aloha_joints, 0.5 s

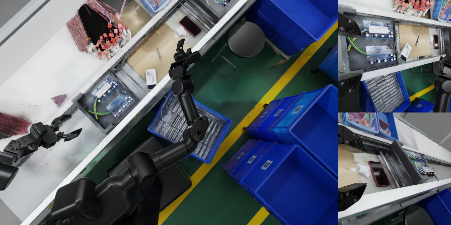R joints 30 -64 -39 -87 -120 -9 -44, 398 -842 826, 50 -73 -46, -77 -13 -63, 36. L joints 25 159 58 -106 116 31 -31, 368 -110 1014, 4 -64 -77, -100 -1 -4, 41. Camera 70 -437 1828, 7 -6 -100, -63 -77 0
[0.438, 2.771, 1.004, -1.848, 2.026, 0.538, -0.549, 0.50, 0.518, -1.116, -0.686, -1.521, -2.096, -0.157, -0.772, 0.43]

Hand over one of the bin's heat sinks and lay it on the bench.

[0.438, 2.771, 1.004, -1.848, 2.026, 0.538, -0.549, 0.50, 0.817, -1.072, -0.969, -1.651, -2.307, -0.452, -0.968, 0.44]
